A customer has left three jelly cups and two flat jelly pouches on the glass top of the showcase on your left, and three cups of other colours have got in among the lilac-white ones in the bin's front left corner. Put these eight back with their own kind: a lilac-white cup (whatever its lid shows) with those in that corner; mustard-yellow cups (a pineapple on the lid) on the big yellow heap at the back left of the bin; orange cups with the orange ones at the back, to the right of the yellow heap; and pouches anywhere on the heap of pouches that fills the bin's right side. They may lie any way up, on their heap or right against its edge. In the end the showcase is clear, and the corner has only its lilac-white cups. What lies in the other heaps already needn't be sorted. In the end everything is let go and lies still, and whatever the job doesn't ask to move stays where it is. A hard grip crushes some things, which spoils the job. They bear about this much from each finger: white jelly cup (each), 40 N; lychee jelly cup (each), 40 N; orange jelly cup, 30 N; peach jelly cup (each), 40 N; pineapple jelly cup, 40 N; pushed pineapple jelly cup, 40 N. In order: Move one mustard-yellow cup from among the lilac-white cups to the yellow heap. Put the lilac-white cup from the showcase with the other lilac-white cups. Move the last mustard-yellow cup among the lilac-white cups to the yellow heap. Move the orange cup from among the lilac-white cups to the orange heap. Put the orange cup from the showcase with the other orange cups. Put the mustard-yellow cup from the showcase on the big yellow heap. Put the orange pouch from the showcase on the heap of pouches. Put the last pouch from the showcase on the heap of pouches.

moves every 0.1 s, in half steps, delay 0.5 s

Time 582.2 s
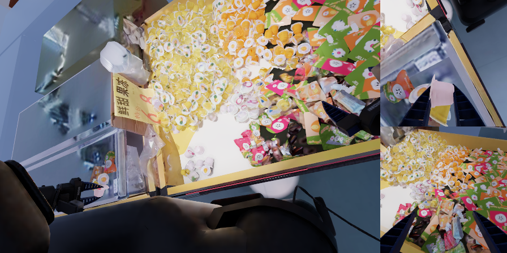C557 R528624306454557568583501555102e543580194 L327635245521597513473518405031e328549174

hold
hold
hold
hold
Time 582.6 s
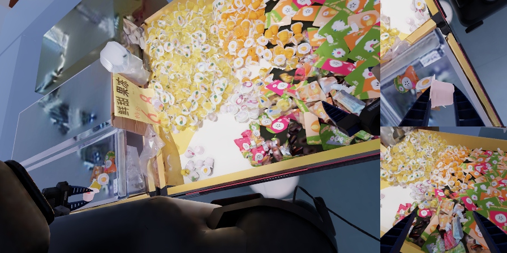C557 R528624306454557568583501555102e543580194 L326625242521597514473519406031e331548170

L527498526506500489500
L554496554514500480500
L574494579520502473500
L584494587521502468500
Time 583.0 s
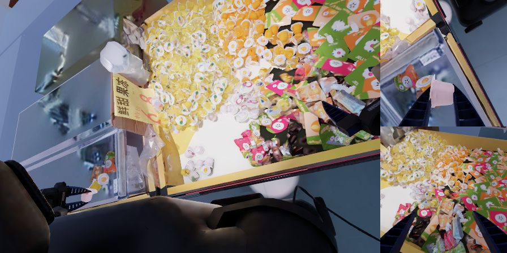C557 R528624306454557568583501555102e543580194 L326624241521597514473519406031e331546170

L588496590521502466500
L588498590521502466500
L592510587524502464500
L593520583524502462500
L594538571519502467500
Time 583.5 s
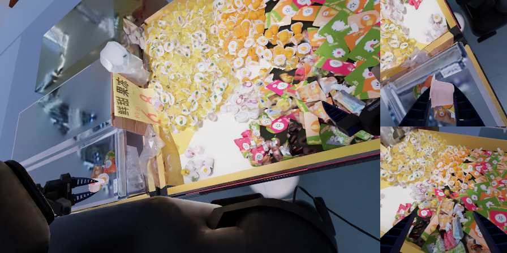C557 R528624306454557568583501555102e543580194 L338623253536591523476532408031e328548174

L592550568515502475500
L589568555497506505500
L577570541484508527500e481510602
L553540529490510529500
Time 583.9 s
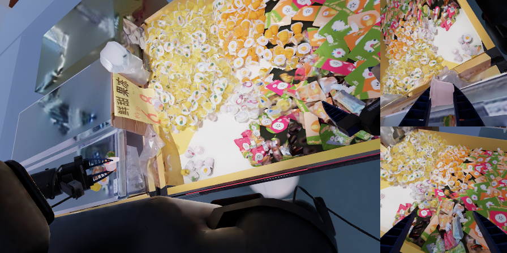C557 R528624306454557568583501555102e543580194 L356624271558573537486553416031e323551184

L550546523493510525500
L539540518496506520500
L554558517491508525500
L558588516485510534500
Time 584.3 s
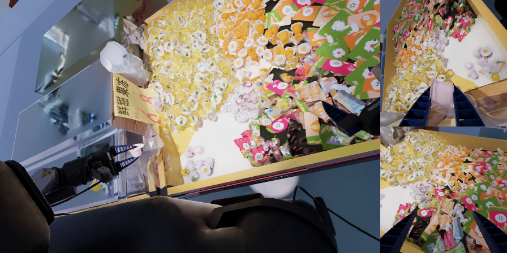C557 R528624306454557568583501555102e543580194 L373636283563568538490555417031e319558198

L572600515484512536500
L567604514484510536500
L565604511482510535500
L563604509482510535500
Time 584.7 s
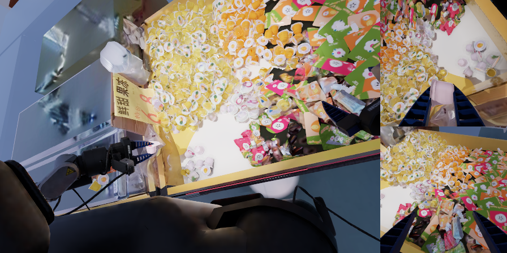C557 R528624306454557568583501555102e543580194 L381647286550581529477545414031e319565212

L563604509483508533500
L554594507486508530500
L545584507486506528500
L527572506492504519500
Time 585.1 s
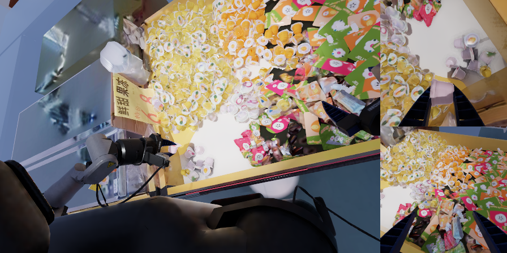C557 R528624306454557568583501555102e543580194 L392668288528595515463526411031e330586231

L519564506498502508500
L504564503e531510508
L504564499e529510506
L498552500
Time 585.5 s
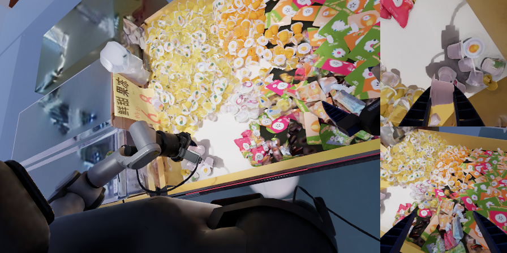C557 R528624306454557568583501555102e543580194 L403689289506600502454505411031e350600246

L502540500
L502522500500500500516
L502508500500500500516
L502500500500502500511
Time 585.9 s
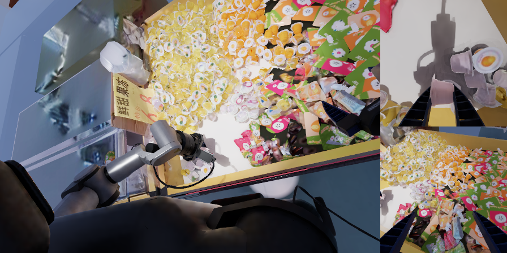C557 R528624306454557568583501555102e543580194 L406703290500600500453500412031e361605251

hold
hold
hold
hold
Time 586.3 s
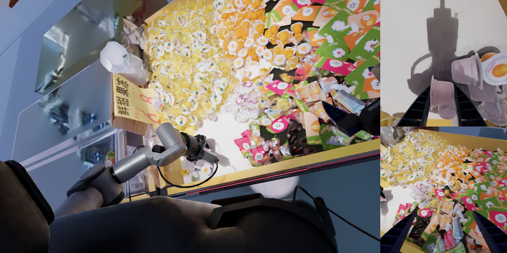C557 R528624306454557568583501555102e543580194 L406710290500600500454500411040e365607251

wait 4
L502476502
L500452500
L492434498502496500517
L485426493502494502517
L479446485500482510510
L473468482500468518500
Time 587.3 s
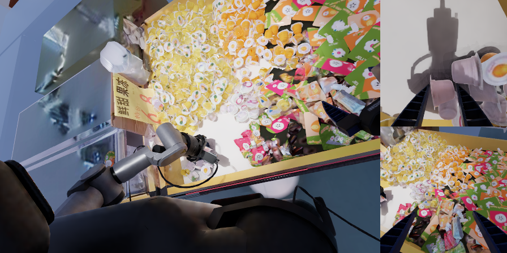C557 R528624306454557568583501555102e543580194 L406709289500600500453500412046e364606251

L467484473499462522500e505488517
L468490467499462524500e506484520
L458492467499464526500
L462492466499464524500
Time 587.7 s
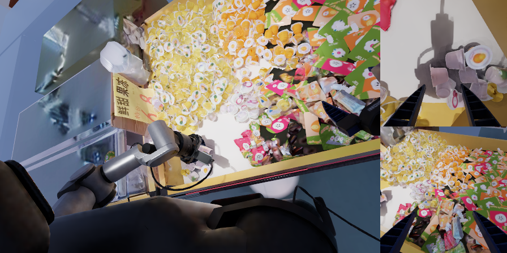C557 R528624306454557568583501555102e543580194 L404697288497600500456498410061e359603251

L464492466499464522500
L464492468499466524500
L464492476499470522500
L470494479500476518500
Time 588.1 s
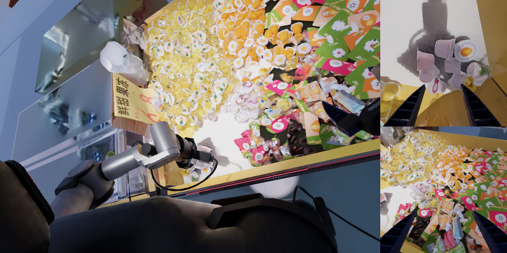C557 R528624306454557568583501555102e543580194 L397693282481598496483493402062e359600254

L475494485501480515500
L480496486500484512500
L489498496501490506500
L496500499
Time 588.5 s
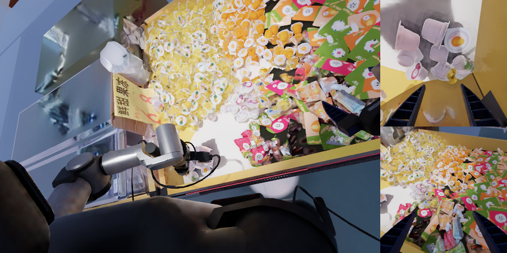C557 R528624306454557568583501555102e543580194 L391691274468594488511491401062e361596259

hold
hold
hold
hold
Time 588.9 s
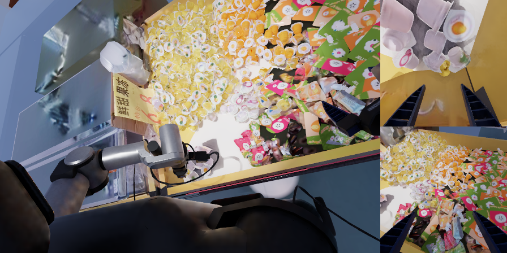C557 R528624306454557568583501555102e543580194 L386690270461591483525493403062e363593263

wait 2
L488522498497508495494
L477544493495516493494
L468552489493516492494
L474550488493516492500e496498499
L475544491496510497500e504498503
L479538494
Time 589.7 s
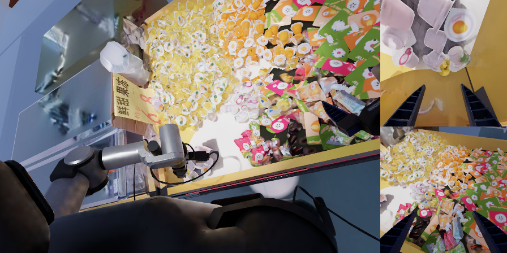C557 R528624306454557568583501555102e543580194 L386691271462591483525492403061e363593263

L485536495
L486536491
L489530492
L493524492
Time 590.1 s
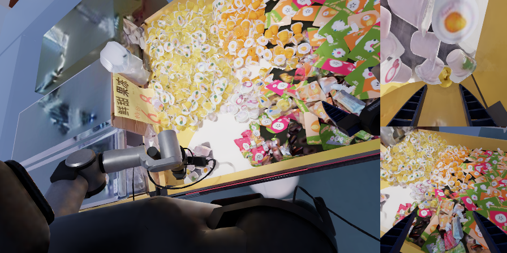C557 R528624306454557568583501555102e543580194 L382700269465592484515488402055e361594261

L496512497500500500494
L498504498500500500494
L502502500500500500488
L502502498500500500488
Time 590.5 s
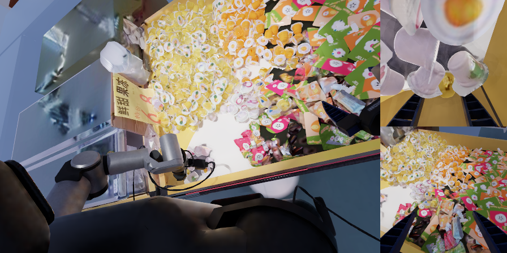C557 R528624306454557568583501555102e543580194 L378708268464592484513488402055e362597259

L502500498500500500488e496508491
L500500498500500500488e496508491
L502490498498500498488
L502480498498500500488
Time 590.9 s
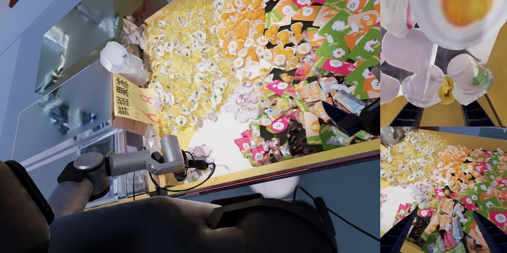C557 R528624306454557568583501555102e543580194 L377710267464592484513488402050e363598259

L502472500500500500488
L504472503502500500494
L502472502500500500494
L504472503500500498494
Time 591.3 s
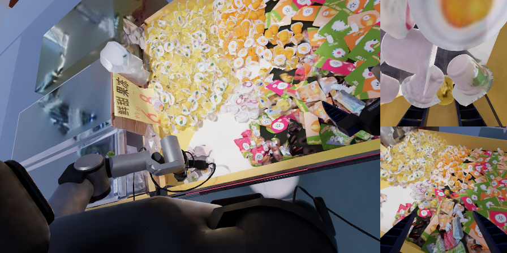C557 R528624306454557568583501555102e543580194 L377710267464592484512488402034e362599258

L502472502500498498504
L502472502
L502460502e490468518
L504448501e487458522
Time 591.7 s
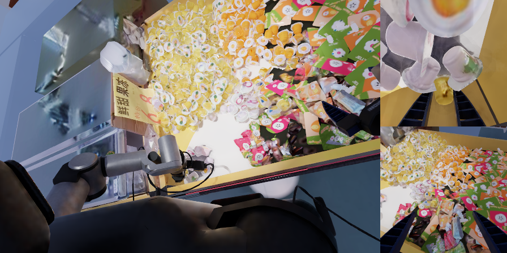C557 R528624306454557568583501555102e543580194 L377705266464592484512487402032e359596258

L499466504
L500490502
hold
hold
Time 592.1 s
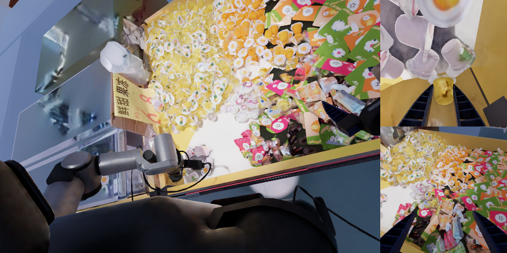C557 R528624306454557568583501555102e543580194 L377699266465592484513487402032e357593259

hold
L514484530509492496500
L531468558519484490500
L543454589528478483500
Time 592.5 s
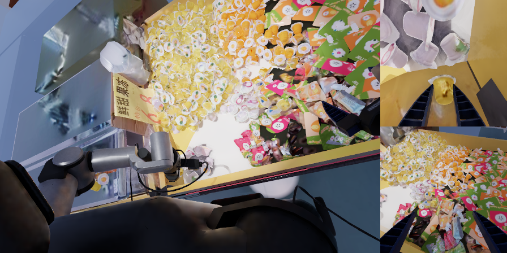C557 R528624306454557568583501555102e543580194 L378694267465592484513488402032e355588262

L547448598530474482500
L550444604532472482500e496454522
L551444607532472482500e502456521
L549444608532474482500
L549444608535472481500
L542450613535472481500
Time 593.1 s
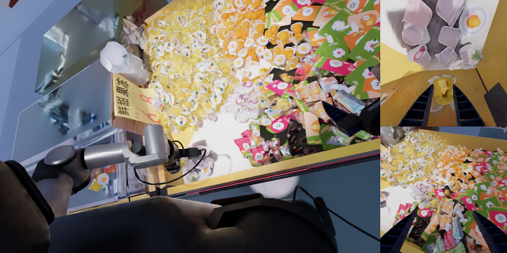C557 R528624306454557568583501555102e543580194 L384688278474596493525500403032e353584263

L537456616535472481500
L528464622535470481500
L523470623533470480500
L511480625533470480500
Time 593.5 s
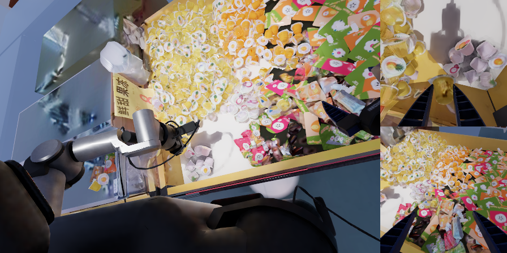C557 R528624306454557568583501555102e543580194 L394677299486598511545516412032e353578266

L505488624533472480500
L498494616530474482500e533542497
L500496610528474483500e541544498
L501512586521478486500
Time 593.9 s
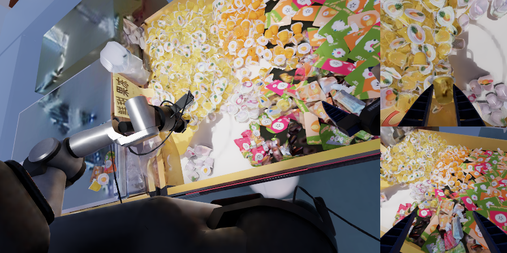C557 R528624306454557568583501555102e543580194 L401669323495594533566528430032e355577268

L500520569517482489500
L497540544509490494500
L498552528
L497550514
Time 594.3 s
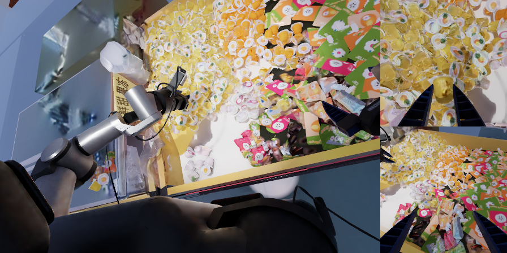C557 R528624306454557568583501555102e543580194 L401666349498584554581532452032e361582268

L498542508
L500524502498500500518
L500508498498500500518
L500500500500500500513
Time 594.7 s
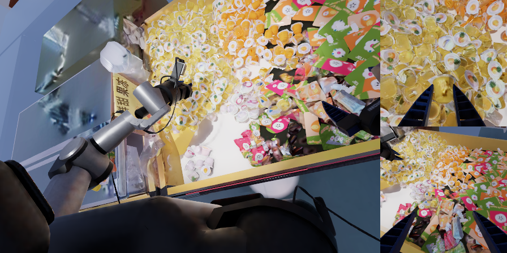C557 R528624306454557568583501555102e543580194 L401670361498579562588531463032e369588269

hold
hold
hold
hold
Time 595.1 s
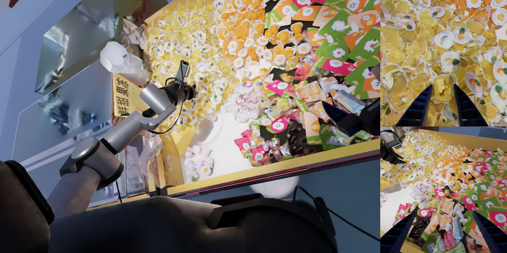C557 R528624306454557568583501555102e543580194 L401678363498579561588531463042e377591268

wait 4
L500476490
L501450478
L502448449490494498518
L506458424482488496518
L511482396473482492510
L508502381467476491500
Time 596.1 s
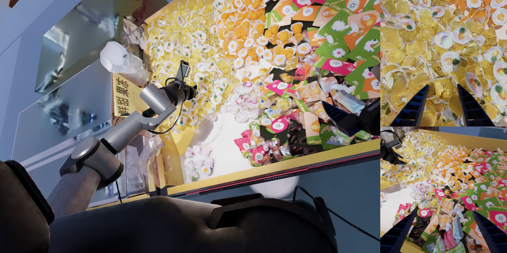C557 R528624306454557568583501555102e543580194 L401677363498579561588531463049e376591268

L510516371463474490500e480518479
L510518371463476490500e484522478
L510526371461474490500
L508530373463474492500
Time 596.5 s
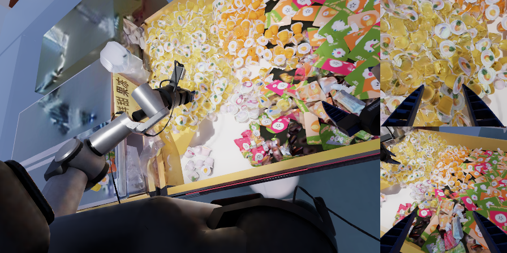C557 R528624306454557568583501555102e543580194 L402669350495584553591526467066e365587267

L510534375463476490500
L510540375461476490500
L507542379463474490500
L508544381465474491500
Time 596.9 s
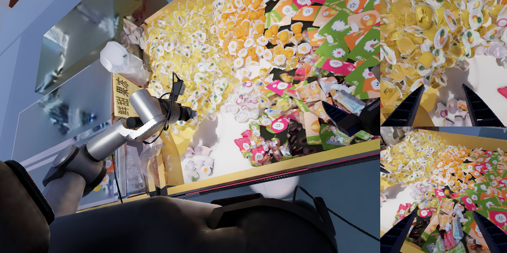C557 R528624306454557568583501555102e543580194 L403672324493596529597513479066e360590264

L507540395469478493500e492516480
L505536409471482494500e493510486
L502528431478486496500
L500524443482488496500
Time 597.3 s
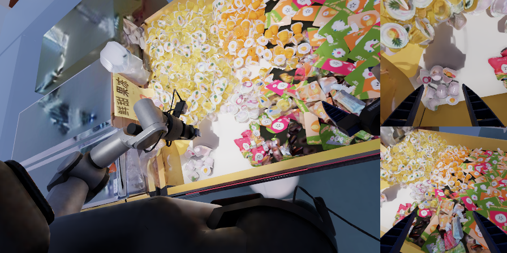C557 R528624306454557568583501555102e543580194 L405680299497600501600504495066e358594259

L501514467490494498500
L498506489
hold
hold
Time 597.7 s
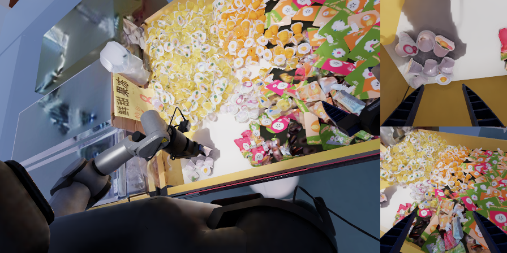C557 R528624306454557568583501555102e543580194 L407687279503598480599499510066e357598255

L502524488505506497494
L503546478511512496494
L501556465511514496492
L502554470511512496495
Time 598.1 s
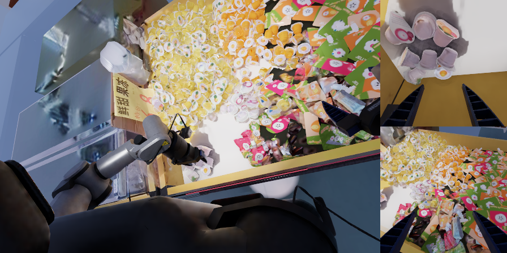C557 R528624306454557568583501555102e543580194 L407689273505597475599499514066e356600253

L501548476507508497500
L500544482
L502542488
L502540488e523526478
L502532490e521526478
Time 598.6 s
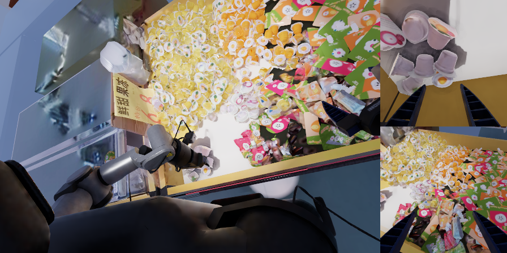C557 R528624306454557568583501555102e543580194 L408698270506598482600495507059e356603249

L504524493
L502512498500500500494
L502504498500500500494
L502502498500500500488
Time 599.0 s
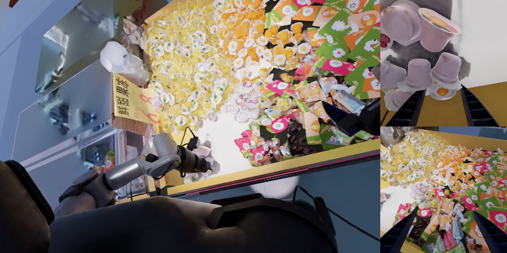C557 R528624306454557568583501555102e543580194 L408707267506599484600494504058e357606246

L500500498500500500488
L500500500500500500488
L500502500498500500488e505510487
L500488500498500500488e499506487
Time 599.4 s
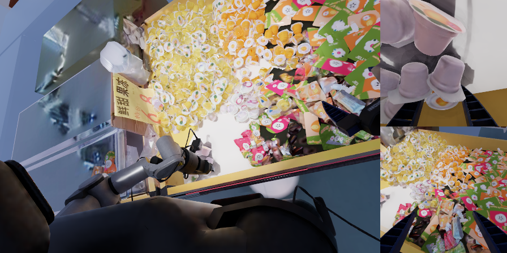C557 R528624306454557568583501555102e543580194 L408711266506599484600494504054e360609243

L500474500500498500488
L499460504502500500488
L496452507500500500494
L498442510500500498494
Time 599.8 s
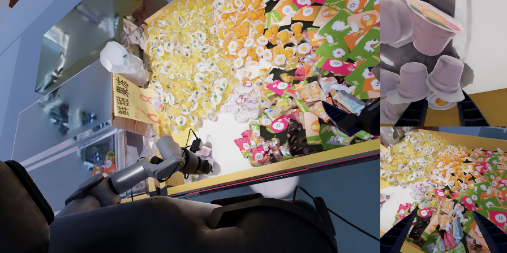C557 R528624306454557568583501555102e543580194 L408711266506598484600494504039e360609243

L498436510500500498494
L501460506500500500504
L501486506
hold
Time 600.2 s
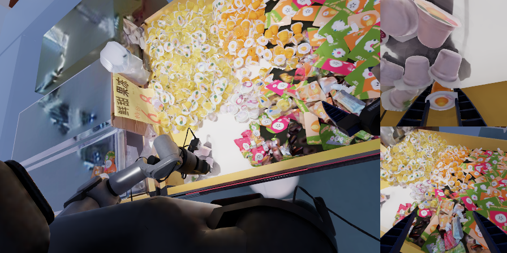C557 R528624306454557568583501555102e543580194 L408705266506598483600495504035e358609242

hold
hold
R472506506497502505494 L514478530499490487500
R444512513494506511494 L529460557497478477500
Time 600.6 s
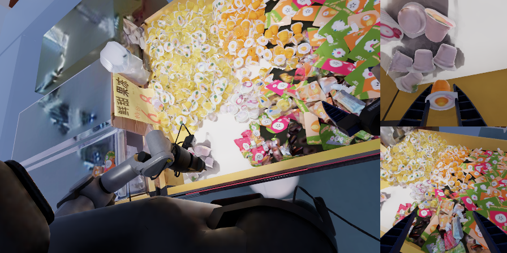C557 R528624306454557568583501555102e543580194 L408696267506598483600494504035e354606243

R413516517492506517488 L535444589496468471500
R398518520492506521488 L540436594495464466500
R381522524489506524488 L544432603495462464500
R372522526488506526488 L544432601495462464500
R366520525488506526488 L546430602495460464500
R366520525488508526488 L546430602493462464500e516482532
